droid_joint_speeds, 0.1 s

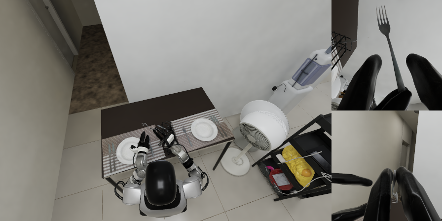R joints -28 -22 23 -20 32 2 8, 321 14 318, 58 67 46, 72 -69 10, 2. L joints -24 13 -32 -47 -88 -51 63, 323 79 269, 99 -15 -7, 12 36 93, 30. Camera -123 -26 1061, 62 -4 -79, -9 -100 -3

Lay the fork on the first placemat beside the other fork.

[0.00, 0.03, 0.03, 0.01, -0.08, -0.03, -0.01, 1.00, -0.06, 0.01, 0.08, -0.03, -0.02, -0.03, 0.12, 0.56]
